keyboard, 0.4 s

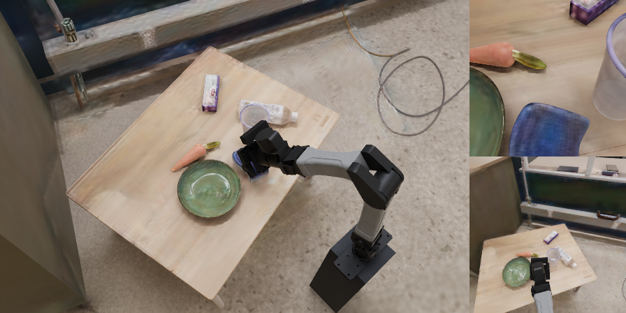R 55 1257 700, -55 67 51, 72 6 69, 62. Camera 1311, 0 87 50, 100 0 0

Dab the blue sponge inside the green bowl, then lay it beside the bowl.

> d2 f23 w5 i1 l2 x13
